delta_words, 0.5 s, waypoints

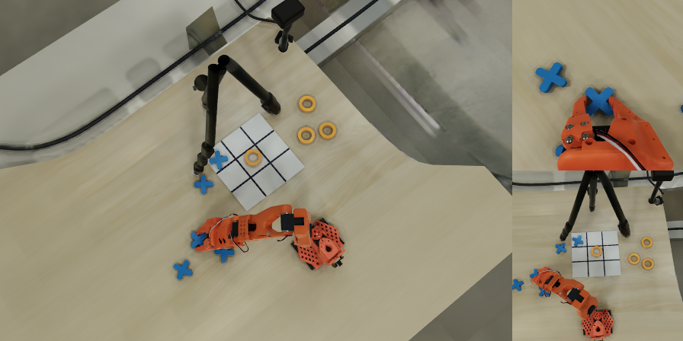R -136 1152 143, -64 77 0, -1 0 100, 27. Camera 1166, 0 96 26, 100 0 0

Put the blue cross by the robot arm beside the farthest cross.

R down 1 near 1 tipaway 0 open 13
